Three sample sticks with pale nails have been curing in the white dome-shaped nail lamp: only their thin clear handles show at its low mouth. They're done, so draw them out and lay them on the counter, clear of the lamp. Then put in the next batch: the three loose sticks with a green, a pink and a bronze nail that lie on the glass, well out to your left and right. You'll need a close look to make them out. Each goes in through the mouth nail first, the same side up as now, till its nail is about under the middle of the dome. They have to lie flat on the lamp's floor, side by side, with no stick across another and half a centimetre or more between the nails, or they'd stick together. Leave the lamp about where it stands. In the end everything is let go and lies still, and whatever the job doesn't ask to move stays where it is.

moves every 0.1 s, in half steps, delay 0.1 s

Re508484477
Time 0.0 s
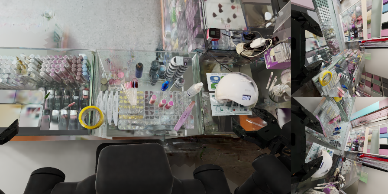C574 R608672287467556576591498541095e598684189 L388676281529558576594500465095e404687186

Re516466455
R506502494e519454444
R508502493e517450443
R508504493e516446446
R506504494e514444447
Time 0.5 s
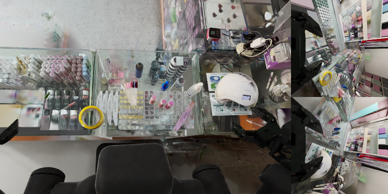C574 R606672288465555576590499543095e601676179 L388676281529558576594500465095e404687186

R515502494e515436444
R518500495497504495500e514428442
R517498498498504496500e511422441
R511496499e510416442
R507496501e506412444
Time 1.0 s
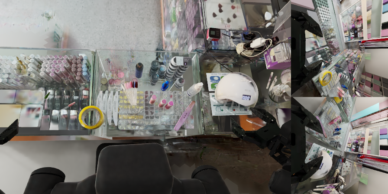C574 R607672287466557575590498543095e604664170 L388676281529558576594500465095e404687186

R504496503e504410450
R502496504e503408455
R502494504e502404458
R501494502e500402463
R502496504e499400469
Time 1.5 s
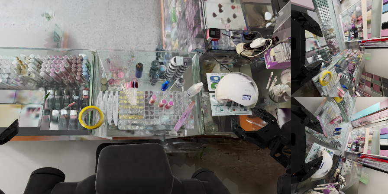C574 R608672287466557575590498543095e605649162 L388676281529558576594500465095e404687186

R502496504e498398476
R501496502e497398481
R503498501e497396486
R504498503e496396493
R504498503e496416497
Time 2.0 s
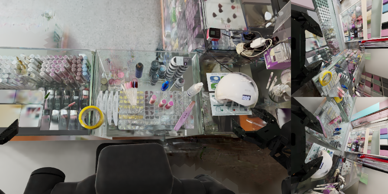C574 R608672287466557575591498542095e605631158 L388676281529558576594500465095e404687186

R501496502
R500494504
R501494506
R502496504
hold
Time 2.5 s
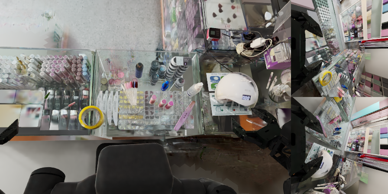C574 R608672287467557575591498542095e604623158 L388676281529558576594500465095e404687186

hold
hold
Le492482477
Le486464453
L497502495e483454443
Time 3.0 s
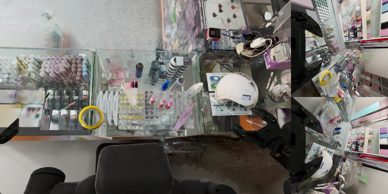C574 R608672287467557575591498542095e604622158 L389675282530557577593499464095e403684182

L493502495e485448442
L488500495e485440440
L484500495497494504500e484432438
L484498495498494505500e486426437
L490496499e488420436
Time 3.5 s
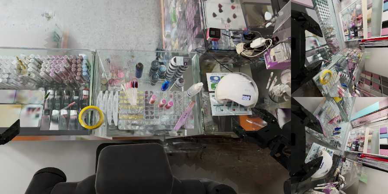C574 R608672287467557575591498542095e604622158 L388676281530558576593499464095e401673171

L496494502e489410433
L496496502e489400433
L496498500e493400440
L498496501e494406451
L500492504e495404457
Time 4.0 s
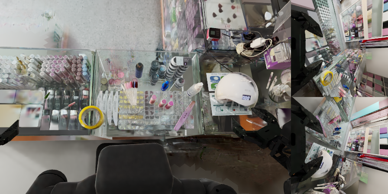C574 R608672287467557575591498542095e604622158 L388677281529559575593501464095e399660161

L498492505e495400462
L497494504e498398467
L497494504e499398473
L497494504e498414480
L497496504
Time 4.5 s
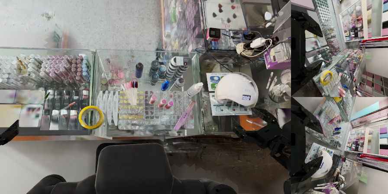C574 R608672287467557575591498542095e604622158 L388676281529559576593500464095e399644155

L500494504
L500492504
L499496503
hold
hold
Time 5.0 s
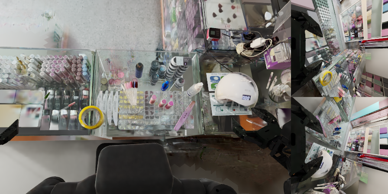C574 R608672287467557575591498542095e604622158 L388676281529558576594500465095e399638154

hold
hold
hold
hold
R503518501502514499460 L503514510494502501460
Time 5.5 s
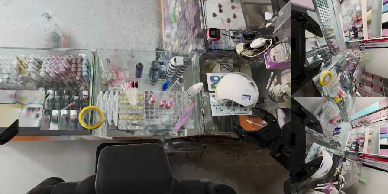C574 R608672287467557575591498542095e603623157 L388676281529558576594500465095e396636156

R506536503503526501460 L505528518487504505460
R504570500505544504460 L515552531474510512460
R511594503506562503460 L518570542466512516460
R503606501506570506464 L526586552459514520461
R499610503507570508474 L525592555455516522472
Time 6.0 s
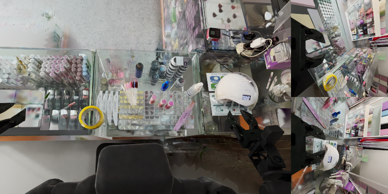C574 R615690288507553584600495494037e597634154 L390691290524578558592501460039e383631173

R494602510509566509486 L526584552458516518483
R492588518511562508495 L523576547463514516494
R492558536508534507500e508598544 L516554534473510513500
R499536548504506507500e529556546 L513538525481506508500
R507512533 L505518513491502505500
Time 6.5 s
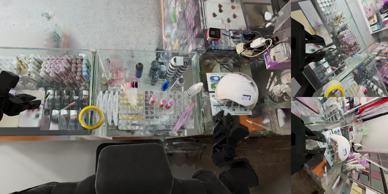C574 R618709293540550577589499454023e595657158 L394707300517593531587500451023e369628205

R500502513 L505506504
R496502502
hold
hold
hold
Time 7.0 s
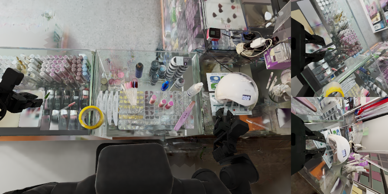C574 R618710294539550577589500455023e597660162 L394708300516594530587500451023e368629210

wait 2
R503514514500504500500 L501516502502500499494
R509528529500508500500 L500532504502500499494
R507524533 L496538497498500501495
R506516528 L495532498
R506508515 L496524502
R503500505 L496518500
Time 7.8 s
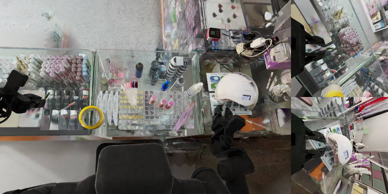C574 R620715299542550576588500452023e599666166 L395714301517594530587500451017e368629210

L496510500
L496504500
L496504500
L496504500
L497502499
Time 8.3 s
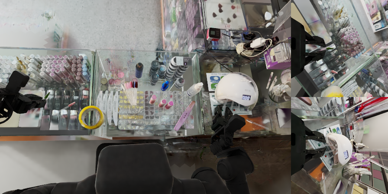C574 R620715300542550576588500452023e599666167 L395716301517594530587500451017e368629211

L497502499
L497502499
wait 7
R500500500500500500477 L497502499500500500483
R500500500500500500477 L497502499500500500483
R500500500500500500485 L496504497500498500489
R500500500500500500494 L498504496498498501494
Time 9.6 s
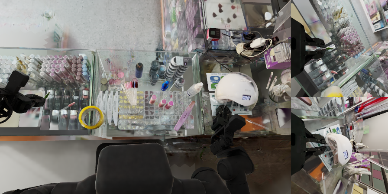C574 R620715300542550576588500452008e599666167 L395715302517594531587500451007e368629211

R500500500500500500494 L500504496498500501494
R500500500500500500494 L500504496498500501494
L500504496
L500504496
L500504496
L500504496
L500504496
L500504496
L500504496
L500504496
L500504496
L500504496
L500504496
L500504496
L500504496
R489492481 L500486496
R479482461 L501470497
R459484424500496500494 L547456520501492490494
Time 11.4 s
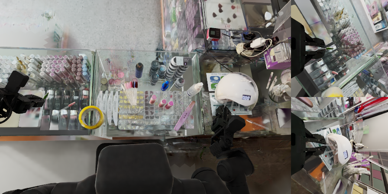C574 R618713297542550576588500452008e596660162 L394714300515595529587501451007e368629213

R445488395500494500494 L591452542505484479494
R441502384496484502494 L614456554505480477494
R442508390495472503494e459334438 L617462557504476477494
R457514417493450499494e512340480 L624468556501476477494
R467528439490428499494 L624472556501476477494
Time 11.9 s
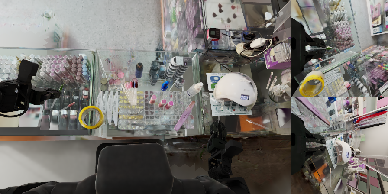C574 R604708278525547585596502471008e586639147 L418706310525590534594486468007e369630222

R486526458493436495494 L625476550499478478494
R494524469494448494494 L626476547498480480494
R497526486498472496494 L630472546498482480494
R506532494499492498494 L631470545498484483494
R498520501501500502514 L614472538499488485494
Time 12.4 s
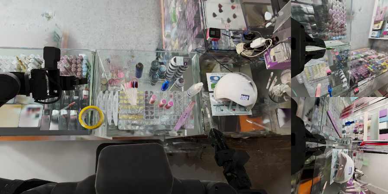C574 R599714270488550586599499514008e594625150 L449699324533586540595470488007e373631239

R498506501500500500513 L602474533500490487494
R499502498500500500510 L555486518498494492494
L526492502
L503494501
L504494500
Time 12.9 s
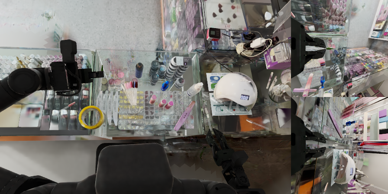C574 R599716270488549586599500514019e595627151 L464696329536584541593464494007e377633250

L504494500
L504494500
L503494501
L501496502
hold
hold
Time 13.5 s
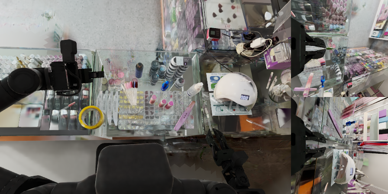C574 R599716270488549586599500514019e595627151 L465696329536584541593463494007e378633251

hold
R507480501500504500500 L542488518500492496494
R514458504500506500500 L581480536500484491494
R555460538499536498500 L616478537499482485494
R592478568499564498500 L624480539496476480494
R584478587504566500500 L630480538495472478494
R576478593507562501500 L628480539494468476494
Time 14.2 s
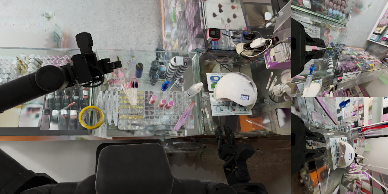C574 R617712278524552582596499473019e596631152 L490689341538579548585450515007e390636266

R549482585507534501500 L614482534492468477494
R520490578507504501500 L598486529492470477494
R516498542 L555494513495484487494
R507494517 L518504499
R500496504 L498506501
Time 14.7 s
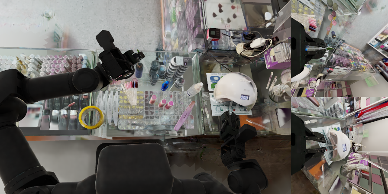C574 R624711291535550579592500460019e604645160 L509685347540575553572439533007e405640278

R499496503 L500504500
R501496502 L499504498
L501504497
L502504499
hold
hold
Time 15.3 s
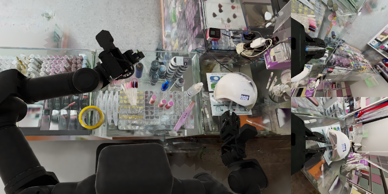C574 R624710292535549580591500460019e605646161 L509686347539575553572439533007e407641279

hold
R507514517 L529494512498488492494
R515526535 L557488521498474483494
R514526538 L558490514499480485494
R511518533 L540492510499488489494
R505510518498500501481 L514492513500492496494
R501504506498500501481 L506494506
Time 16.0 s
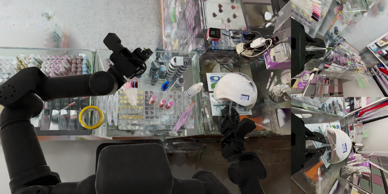C574 R627715298535550579591500460013e609650166 L519684350539573556559434545007e415644283

R501498502500500500488 L498496505
R502500499502500499494 L497496504
R502500499502500499494 L497496504
R500502500500500500494 L498496505
L499496503
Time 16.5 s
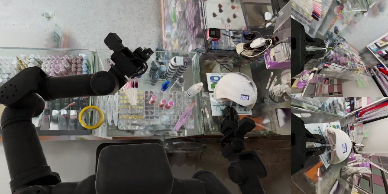C574 R627715299535550579592500460008e609650166 L519684351538573557559433545007e416644283

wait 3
R492492481
R485484465
R472482431
R462486409
R454494386
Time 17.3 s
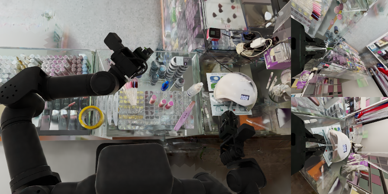C574 R622711288535548580592499461008e601642158 L519684351538573557559433545007e416644283

R448496376
R454504411495476503494
R462510450495450503494
R481510474496436497494
R481514483498432496494e556464531
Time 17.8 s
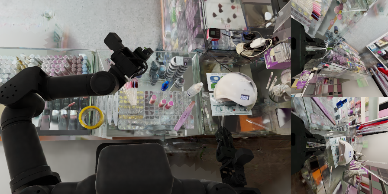C574 R609711271506549587600502492008e591626149 L519684351538573557559433545007e416644283

R486516492498446496494e554486532
R487522493496460497494
R493520499499480498494
R501522502
R496514502500500500514
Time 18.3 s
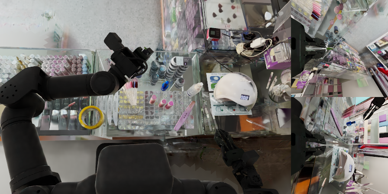C574 R606715270481550584598500522008e600624154 L519684351538573557559433545007e416644283

R499504503500500500513
R498502501500498500510
hold
hold
hold
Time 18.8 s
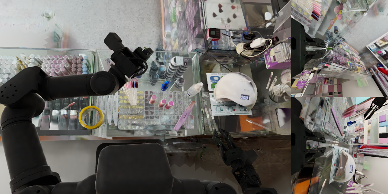C574 R606716270481550585598500522019e600625154 L519684351538573557559433545007e416644283

hold
R506480499500502500500
R512458498500506500500
R562462521500530500500
R604480541500550500500
R609484557502554499500
R602484563504554498500
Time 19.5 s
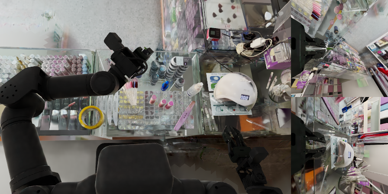C574 R625711276509551585599500490019e600625155 L519684351538573557559433545007e416644283

R562490564504530498500
R526498561504506500500
R511498537
R505496513
R504498503
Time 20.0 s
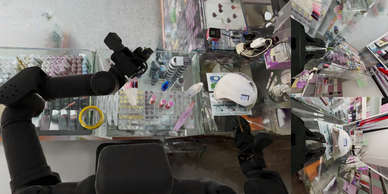C574 R633710286520550585597500477019e607633160 L519684351538573557559433545007e416644283

R503498501
R503498501
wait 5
R506512519500506500500
R510524540498512501500
R502526545498508501500
R498518538
R499512519501500502481
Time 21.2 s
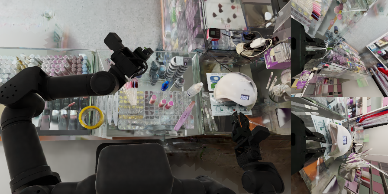C574 R636714293526550583596499471019e611637164 L519684351538573557559433545007e416644283

R498506505501500502481
R497502499500500500488
R497502499500500500493
R497502499500500500493
R497502499500500500493
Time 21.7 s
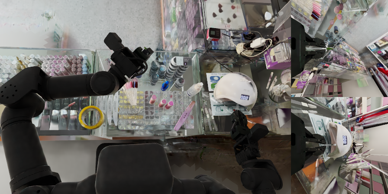C574 R636715294526550583595500470008e611638164 L519684351538573557559433545007e416644283

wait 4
R493492479
R486482458
R479480420
R472482394
R462492393498488501494
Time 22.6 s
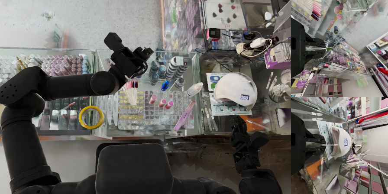C574 R631711281525549584596500471008e604632158 L519684351538573557559433545007e416644283

R454496407497472499494
R450506445496452497494
R446514477496434500494
R456512499497438499494
R468514504500450496494
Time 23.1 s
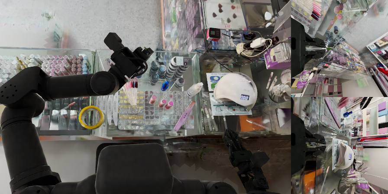C574 R616712269489550586599501512008e598623153 L519684351538573557559433545007e416644283

R482520505501472497494e525526516
R500526504500494500494
R501516502500500500514
R501506502500500500513
R501500502500500500510
